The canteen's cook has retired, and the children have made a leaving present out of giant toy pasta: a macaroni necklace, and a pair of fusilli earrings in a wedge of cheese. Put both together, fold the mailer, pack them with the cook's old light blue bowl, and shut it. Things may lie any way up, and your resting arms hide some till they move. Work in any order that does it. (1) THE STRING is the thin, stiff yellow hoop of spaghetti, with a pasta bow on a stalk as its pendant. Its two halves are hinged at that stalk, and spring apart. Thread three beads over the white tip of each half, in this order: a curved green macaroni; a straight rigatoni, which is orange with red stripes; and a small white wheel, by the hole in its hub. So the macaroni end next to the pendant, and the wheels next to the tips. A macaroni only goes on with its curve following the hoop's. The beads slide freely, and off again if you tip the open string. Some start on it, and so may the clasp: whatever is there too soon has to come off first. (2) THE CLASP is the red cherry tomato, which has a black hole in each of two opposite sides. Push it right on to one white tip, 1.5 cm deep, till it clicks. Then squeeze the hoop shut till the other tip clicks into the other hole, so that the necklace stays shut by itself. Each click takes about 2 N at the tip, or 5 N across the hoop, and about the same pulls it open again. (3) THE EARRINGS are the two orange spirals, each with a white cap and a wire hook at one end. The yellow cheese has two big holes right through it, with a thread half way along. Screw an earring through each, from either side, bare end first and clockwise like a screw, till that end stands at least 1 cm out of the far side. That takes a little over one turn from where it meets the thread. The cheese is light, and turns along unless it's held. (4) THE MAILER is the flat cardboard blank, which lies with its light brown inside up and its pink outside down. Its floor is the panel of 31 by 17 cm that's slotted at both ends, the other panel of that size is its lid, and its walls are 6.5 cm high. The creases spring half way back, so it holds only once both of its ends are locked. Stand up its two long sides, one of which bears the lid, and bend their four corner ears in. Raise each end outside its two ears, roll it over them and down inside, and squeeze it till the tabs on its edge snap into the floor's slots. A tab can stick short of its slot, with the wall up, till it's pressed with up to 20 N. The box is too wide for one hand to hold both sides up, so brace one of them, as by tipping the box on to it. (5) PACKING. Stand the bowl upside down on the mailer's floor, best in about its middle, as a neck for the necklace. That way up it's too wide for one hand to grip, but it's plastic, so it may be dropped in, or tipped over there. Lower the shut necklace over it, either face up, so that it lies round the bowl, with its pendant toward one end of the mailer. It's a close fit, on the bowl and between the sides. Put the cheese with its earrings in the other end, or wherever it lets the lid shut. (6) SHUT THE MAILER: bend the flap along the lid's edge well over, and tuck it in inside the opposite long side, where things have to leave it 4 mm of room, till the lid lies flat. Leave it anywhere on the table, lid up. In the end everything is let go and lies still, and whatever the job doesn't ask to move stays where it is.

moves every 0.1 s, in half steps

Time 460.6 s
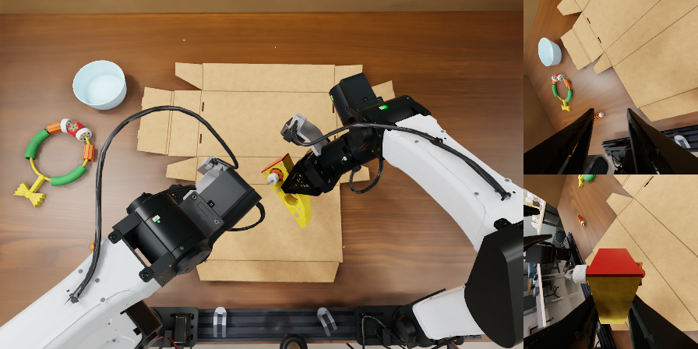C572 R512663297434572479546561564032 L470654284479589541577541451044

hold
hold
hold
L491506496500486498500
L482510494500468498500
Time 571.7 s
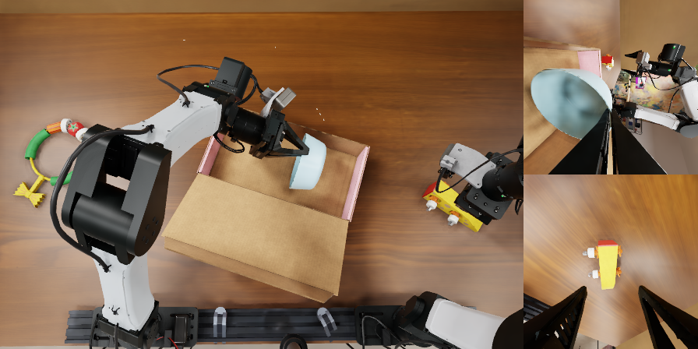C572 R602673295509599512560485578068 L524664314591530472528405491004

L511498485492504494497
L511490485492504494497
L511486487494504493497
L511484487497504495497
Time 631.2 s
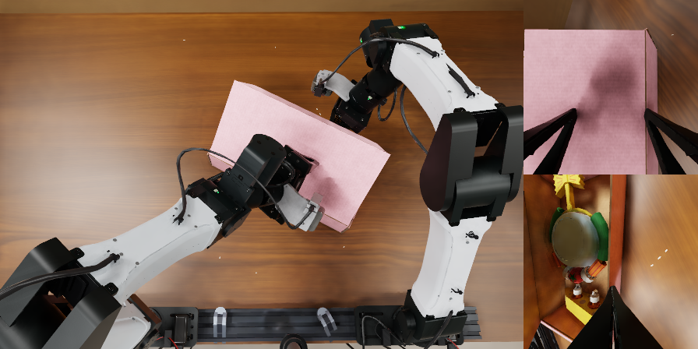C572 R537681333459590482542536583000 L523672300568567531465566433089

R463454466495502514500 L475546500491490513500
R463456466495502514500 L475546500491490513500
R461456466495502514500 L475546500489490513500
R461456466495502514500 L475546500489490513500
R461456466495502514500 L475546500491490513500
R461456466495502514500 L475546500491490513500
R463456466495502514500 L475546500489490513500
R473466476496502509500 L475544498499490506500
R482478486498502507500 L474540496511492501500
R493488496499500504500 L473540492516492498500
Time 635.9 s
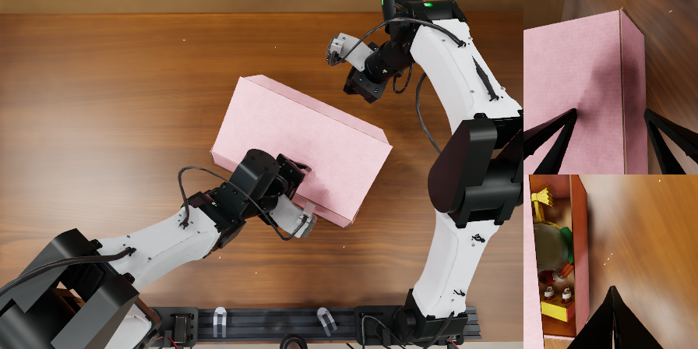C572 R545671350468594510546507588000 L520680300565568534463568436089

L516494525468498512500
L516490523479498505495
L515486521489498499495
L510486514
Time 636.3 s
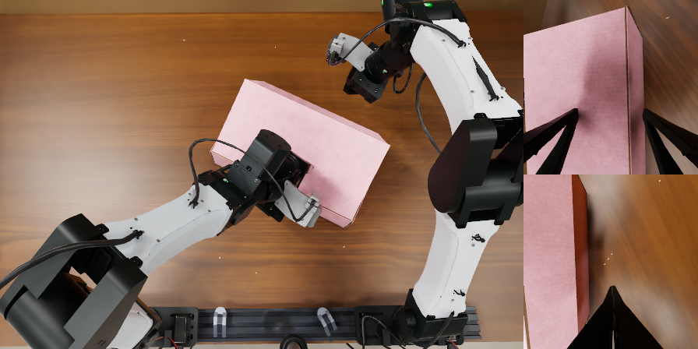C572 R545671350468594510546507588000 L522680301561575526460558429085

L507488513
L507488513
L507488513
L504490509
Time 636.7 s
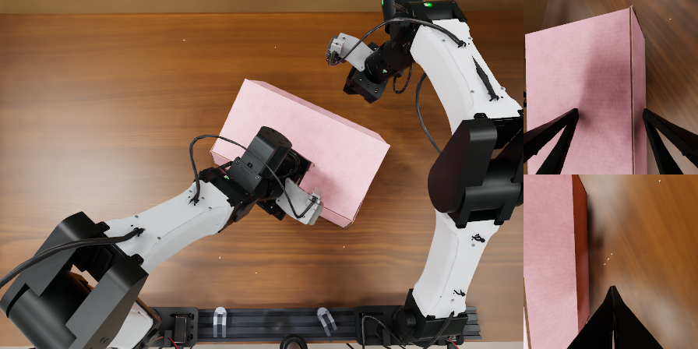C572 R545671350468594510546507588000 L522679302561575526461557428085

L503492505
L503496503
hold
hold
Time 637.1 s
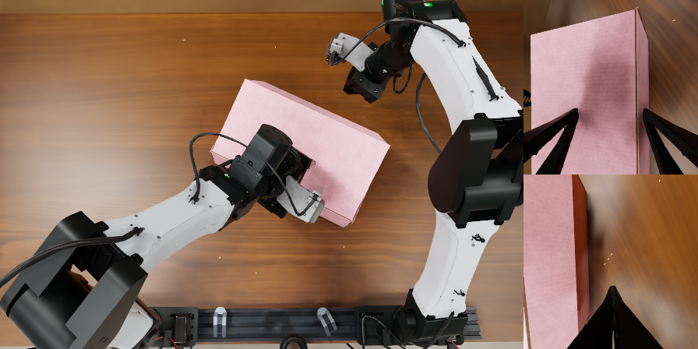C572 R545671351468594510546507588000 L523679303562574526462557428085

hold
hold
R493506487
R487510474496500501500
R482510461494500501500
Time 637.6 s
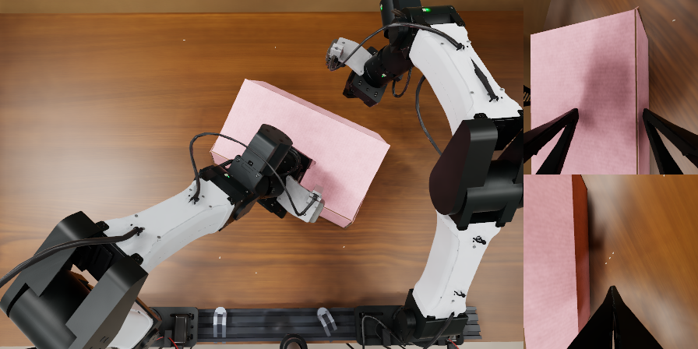C572 R545673349468594509546508588000 L523679303562574526462557428085

R478504460
R474500461495502503500
R467502457491500506500
R462504456480500511500
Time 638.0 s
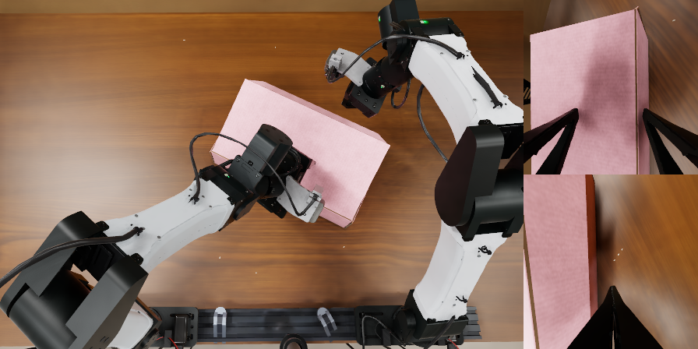C572 R544675343468594507547510588000 L523679303562574526462557428085

R460504454469500518500
R460502456463500524500
R460504473465500525500
R465514482470500522500
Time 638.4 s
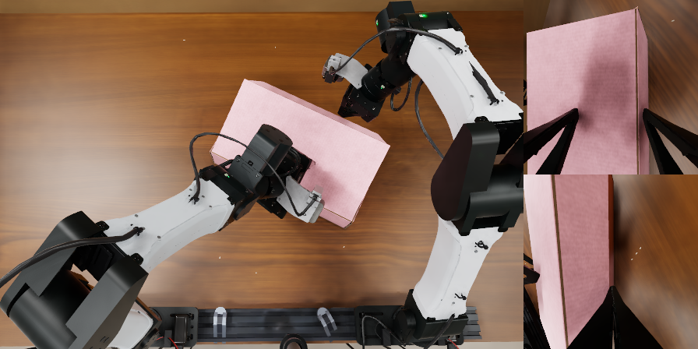C572 R542673338461592493546526585000 L523679303562574525461557427085

R466518478476500518500
R465514476481498515500
R465512474485498514500
R461514468483498514500
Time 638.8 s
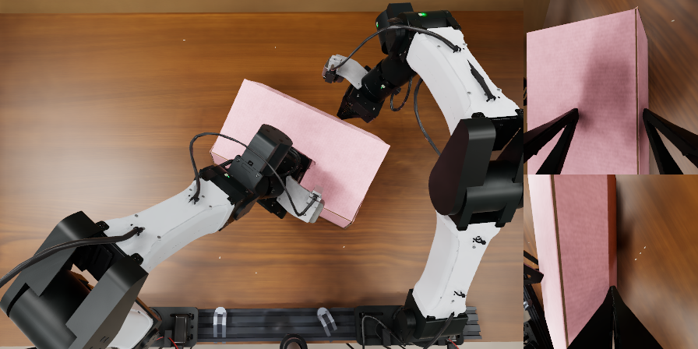C572 R541674337460591490546530584000 L523679303562574525461557427085

R461514466483498514500
R460514464483498514500
R460512464483498514500
R464508470484498512500
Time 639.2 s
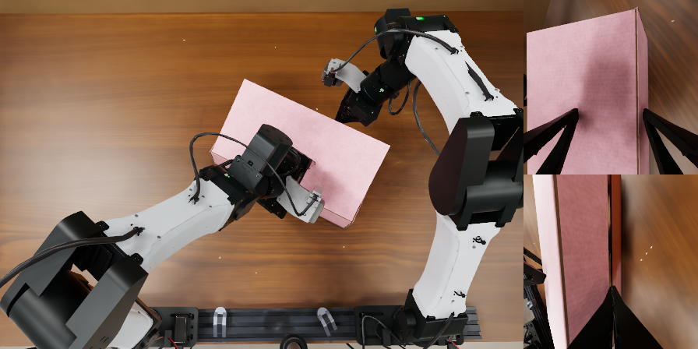C572 R540675335457590487545533583000 L523679303562574525461557427085

R465506474488498511500
R465506476488498509500
R467504475488498509500
R468504477490498509500
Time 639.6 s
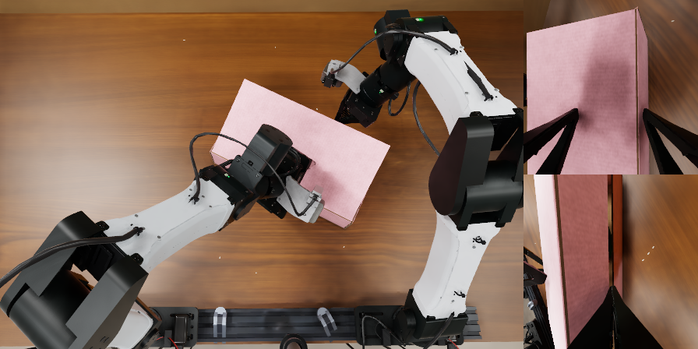C572 R540675334457589486545534582000 L523679303562574525461557427085

R468504477490498509500
R470502480490498509500
R476498487493500506500
R488500493495500505500
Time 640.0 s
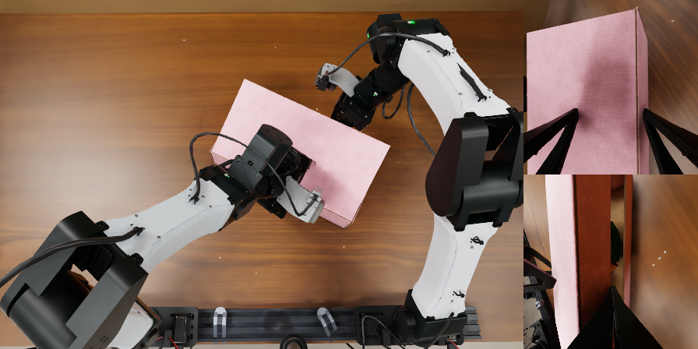C572 R537675332454587483543538582000 L523679303562574525461557427085

R498502499
R500504500
R502504500
R502504500
R502504500
R502504500
R502506500
R502504501
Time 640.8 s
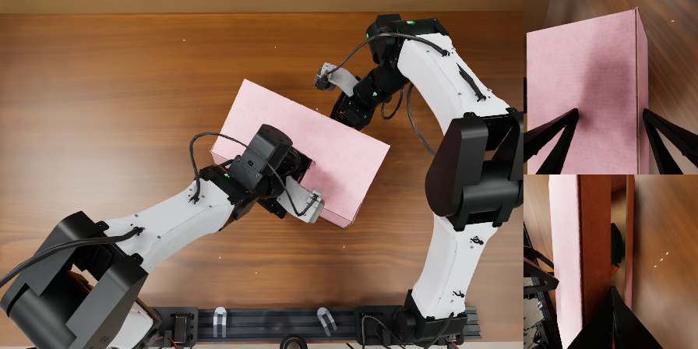C572 R536675332453587483543540581000 L523679303562574525461557427085

R502504501
R502504501
R503504503
R505504503
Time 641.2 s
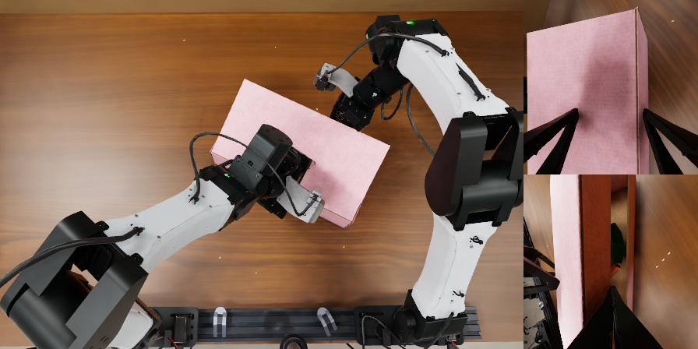C572 R536675331453586482543541581000 L523679303562574525461557427085

R505504503
R505502503
R505502503
R503502503
R503504503 L498504500493500506500
R505504503 L500508502484498510500
R503506503 L501508504478498512500
R502502501 L500512502476498512500
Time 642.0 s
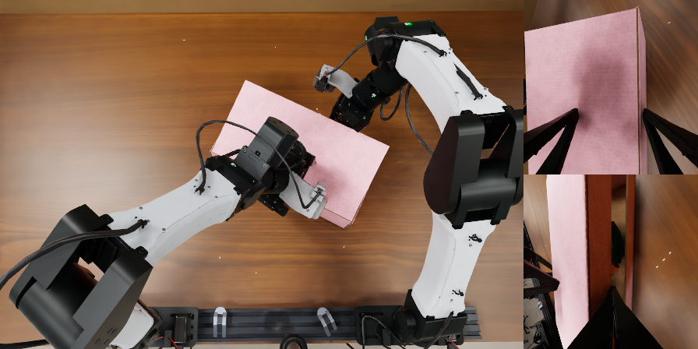C572 R536677332453586481543541581000 L523679303557579520458549424085

R502500501 L500514502476498510500
R502500500 L500518500476496510500
R502498500 L498520499476496510495
R501498498 L498522499476496510500
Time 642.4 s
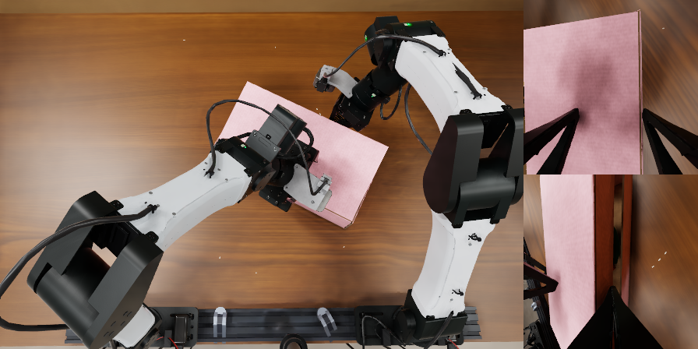C572 R537678333455587483543538582000 L523679303553584511456538419082

R500494498 L496522499479496507500
R498490500499500502500 L496520499485496506500
R499486504 L494520499489496505500
R499482506 L494518499493496504500
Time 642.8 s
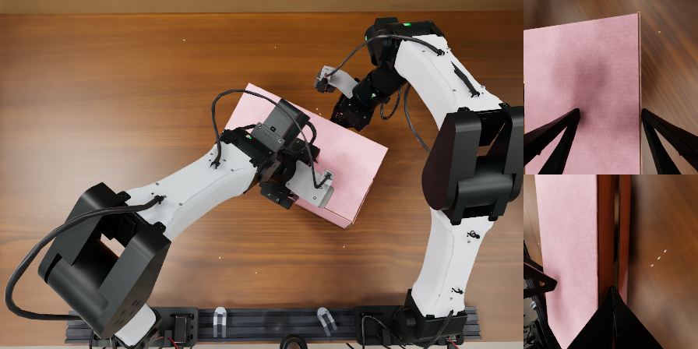C572 R537679333455587481543539581000 L524679303552585506455533417081

R503480514502500501500 L494520499489496505500
R505480519506502501500 L491520498487496507500
R508478525510502500500 L494520499485496508500
R513478526512502499500 L491520498485496508500
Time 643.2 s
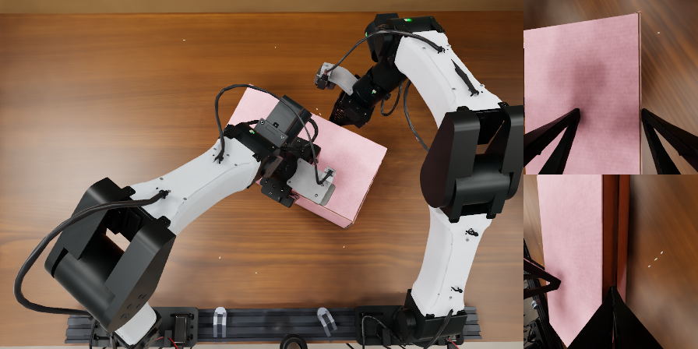C572 R537678335455588482542538582000 L524680304550587503455529416081

R514478525512502497500 L491520498487496507500
R514480525512502497500 L491518496489496507500
R515480527513502495500 L491518496489496507500
R517482529513502495500 L490516494489498507500
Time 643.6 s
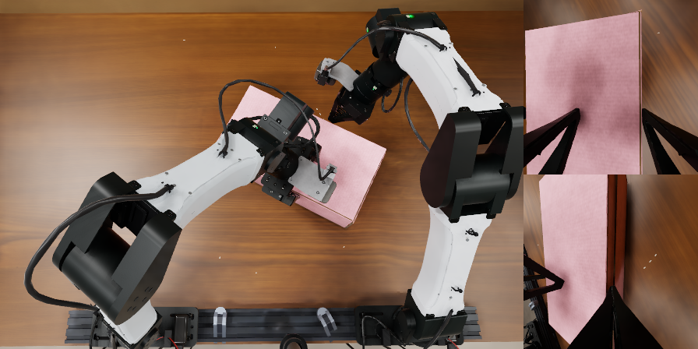C572 R537676336455588484542536583000 L524680304548587501454526415080

R520482530515502492500 L490516494489498507500
R521486526513500493500 L490516494489498507500
R520488522511500493500 L490514494489498507500
R519490520509502494500 L495510495491498504500
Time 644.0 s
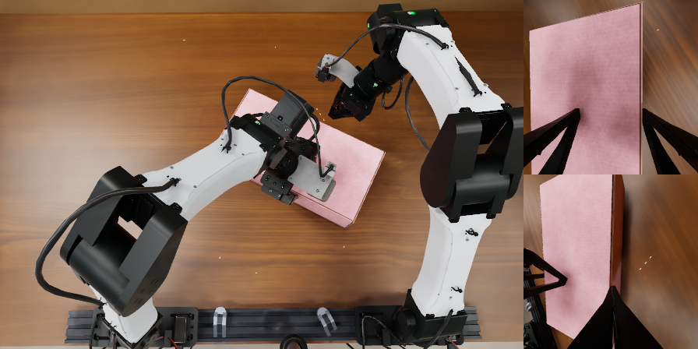C572 R537675338455588486542534584000 L523682304546589498454522414080

R518492516509502494500 L497504495494498501500
R520494516509502494500 L499504494
R520494516507502494500 L497504495
R518492514507502494500 L496504493
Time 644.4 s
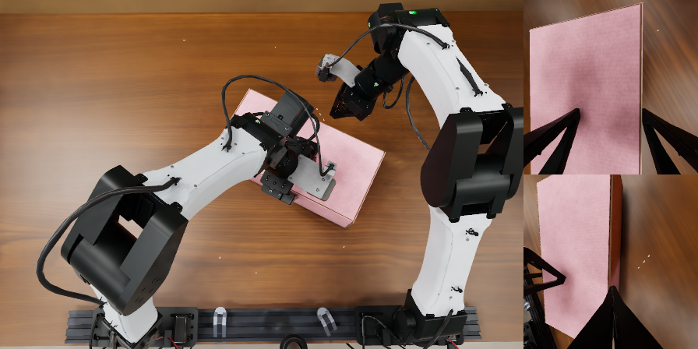C572 R538675338457589487542533584000 L523682304546589498455522413080

R514492513507502496500 L499504494
R508496506 L499504496
R502494501 L499504496
R500494500 L499504496
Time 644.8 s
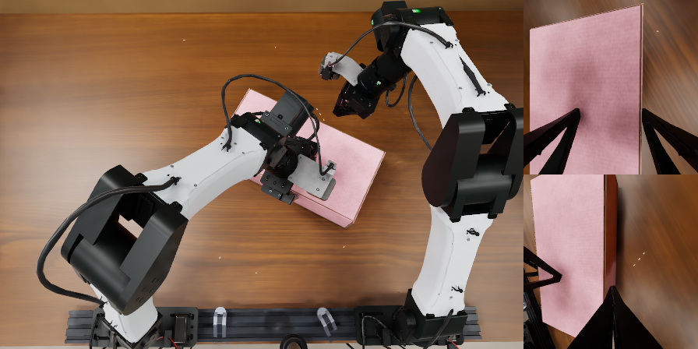C572 R540675339458590488543531585000 L523682304546589498455521413080

R500494500 L499504496
R500494500 L499504496
R500494498 L499504496
R500494498 L499504496
R500494498 L499504496
R500494498 L499504496
R500494498 L499504496
R500494498 L499504496
R500496498 L499504496
L500504498
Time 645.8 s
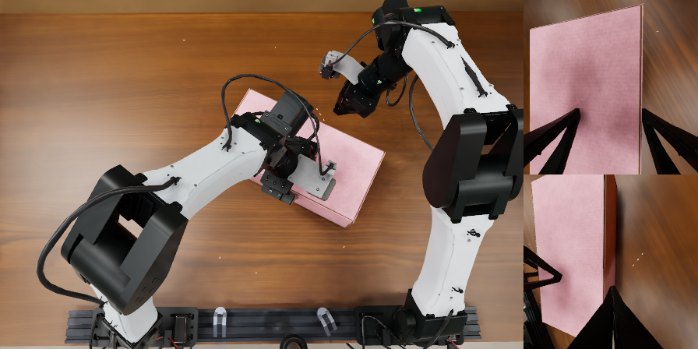C572 R540674340458590489543530585000 L523682304546589498455521413080

L499504496
L499504496
L499504496
L499504496
L499504496
L500504498
R504470509502500501500 L483472498
R508440517509500502500 L467442500
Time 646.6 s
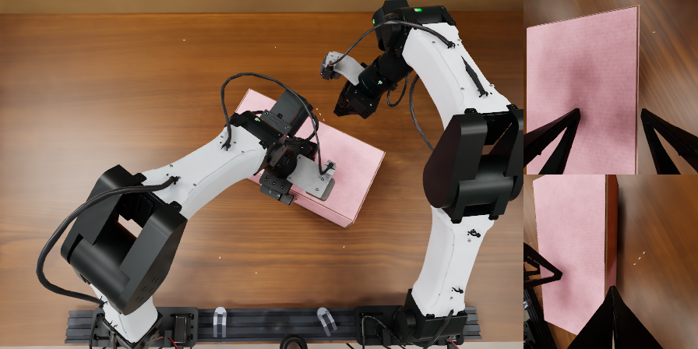C572 R540674339458590488543531585000 L523682303545589496455519413080

R510412533516500504500 L458414504502502500510
R511402538519500503500 L459388516511504493510
R506430532516500504500 L487394530521506486505
R499468521509498504500 L511408534528508481500
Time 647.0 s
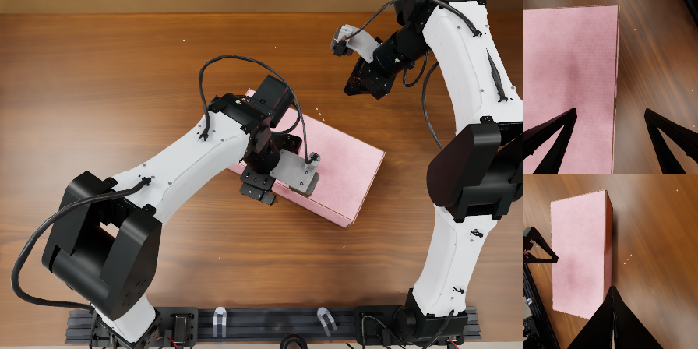C572 R542660343457590496544524587000 L513675301540591489457508410089

R496494509 L516434525523508484500
R494498508 L514446517519506487500
R494500508 L516448517519506487500
R494502508 L514448515518506487500
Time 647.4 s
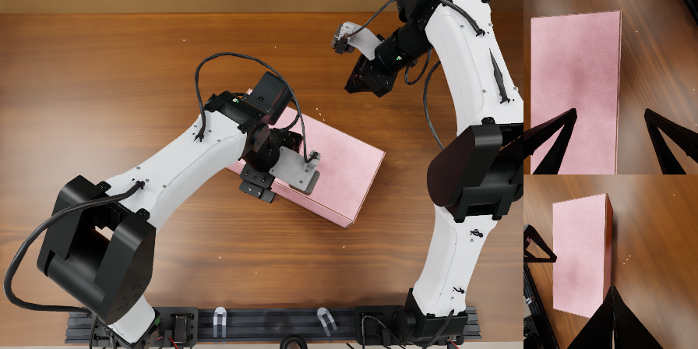C572 R542658344457590497543523587000 L513672302541591491456511411089

R495506505 L512454516516506488500
R497512503 L511466512512504491500
R498516500 L508484506505502495500
R498514500 L504496501
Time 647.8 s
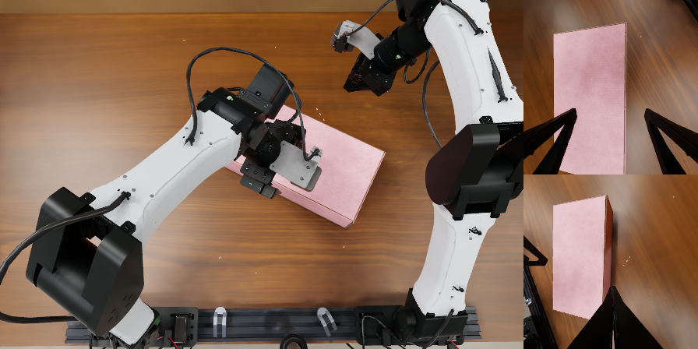C572 R542659344456590496543524587000 L514667304545589496455519413089

R498506500
hold
hold
hold
R500498500502500500540
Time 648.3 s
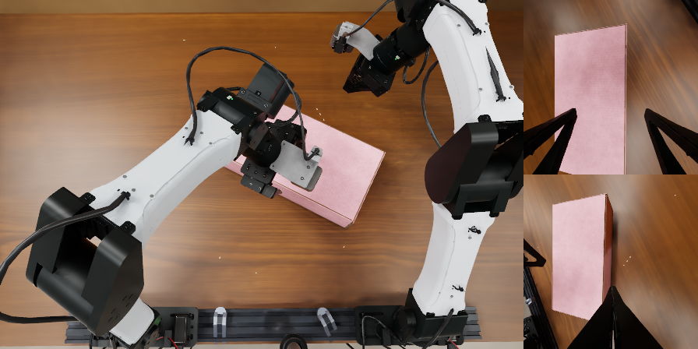C572 R542659344456590496543525587000 L514667304545589496455519413089

R500498500502500500540
R500498500500500500540
R500498498500500500540
R500498500502500500531
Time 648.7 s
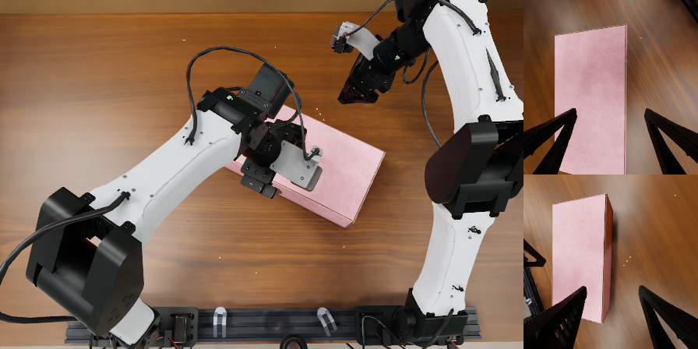C572 R542659344456590496543525587074 L515667304545589496455519413089

R500498500502500500512
hold
hold
hold
hold
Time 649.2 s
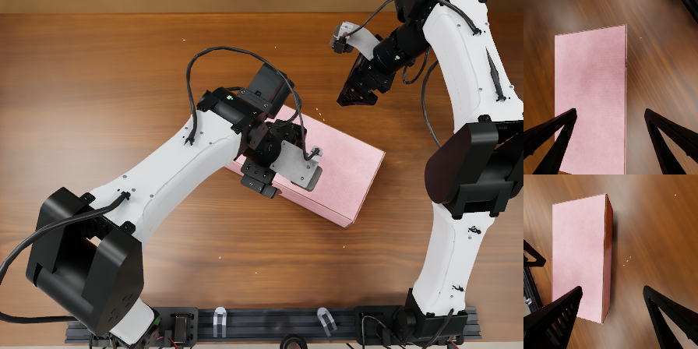C572 R542660344456590496543525587080 L515667304545589496455519413089

hold
hold
R500496500
R500494500
